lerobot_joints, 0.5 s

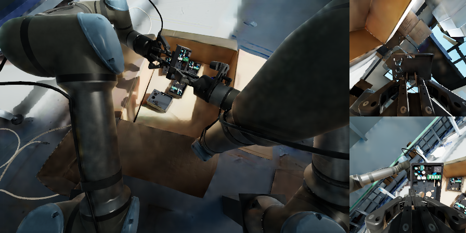R joints -49 -129 -135 76 102 44, 490 20 362, 61 78 -14, 50 -51 -70, 4. L joints -85 -148 -57 -166 46 54, 535 31 359, -62 -77 14, 61 -36 70, 26. Camera 117 2 838, 37 2 -93, 2 -100 -1
{"right_j1.pos": -48.8, "right_j2.pos": -129.4, "right_j3.pos": -134.8, "right_j4.pos": 75.6, "right_j5.pos": 102.2, "right_j6.pos": 43.6, "right_grip.pos": 5, "left_j1.pos": -84.9, "left_j2.pos": -148.2, "left_j3.pos": -57.3, "left_j4.pos": -166.4, "left_j5.pos": 45.8, "left_j6.pos": 53.7, "left_grip.pos": 29}

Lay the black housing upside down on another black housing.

{"right_j1.pos": -48.8, "right_j2.pos": -129.4, "right_j3.pos": -134.8, "right_j4.pos": 75.6, "right_j5.pos": 102.1, "right_j6.pos": 43.6, "right_grip.pos": 42, "left_j1.pos": -84.9, "left_j2.pos": -148.2, "left_j3.pos": -57.2, "left_j4.pos": -166.4, "left_j5.pos": 45.8, "left_j6.pos": 53.7, "left_grip.pos": 0}
